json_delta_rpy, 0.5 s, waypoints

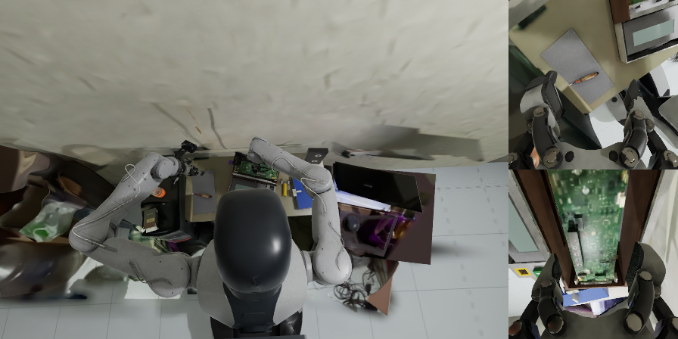R 482 -40 65, 1 1 -100, 96 -27 1, 84. L 433 260 206, 21 -36 -91, -51 -83 21, 77. Camera 70 -22 1280, 31 0 -95, -5 -100 -2

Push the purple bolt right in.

{"right": {"position": {"x": -5.4, "y": -21.5, "z": 31.9}, "rotation": {"roll": -0.3, "pitch": -0.9, "yaw": -0.5}, "grip": 0.71}, "left": {"position": {"x": 18.8, "y": -24.8, "z": -28.5}, "rotation": {"roll": 1.8, "pitch": -0.5, "yaw": -3.5}, "grip": 0.51}}
